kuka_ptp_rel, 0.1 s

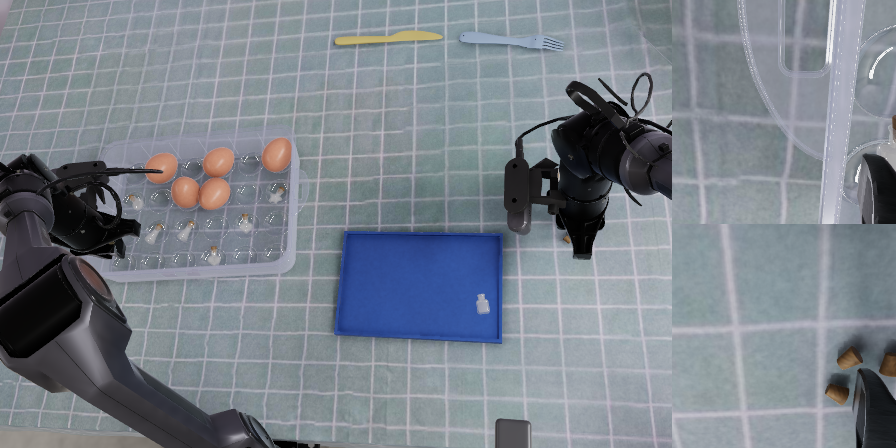R joints 32 111 -73 -1 53 -55, 316 -113 28, -1 -3 -100, 100 -6 0, 13. L joints 37 106 -79 1 62 36, 286 537 43, 0 2 -100, 6 -100 -2, 14. Camera -30 7 863, 38 21 -90, 6 -98 -21

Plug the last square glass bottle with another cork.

R: PTP_REL {A1 0.12, A2 0.28, A3 0.18, A4 -0.15, A5 -0.35, A6 0.30}
L: PTP_REL {A1 0.01, A2 0.00, A3 0.15, A4 0.07, A5 -0.21, A6 -0.05}
L: GRIP(8.2)
